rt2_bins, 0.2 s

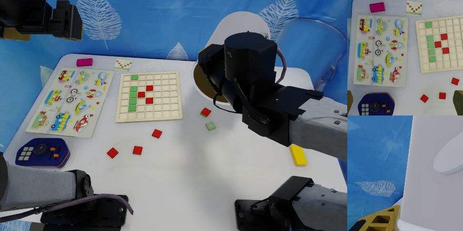R 314 -58 220, 92 27 -28, -11 -51 -85, 8. L 268 269 307, 46 -1 -89, 0 -100 1, 94. Camera -81 6 554, 55 3 -83, 4 -100 -1

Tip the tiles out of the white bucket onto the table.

0 139 104 142 159 160 120 250 128 128 128 128 128 128 0
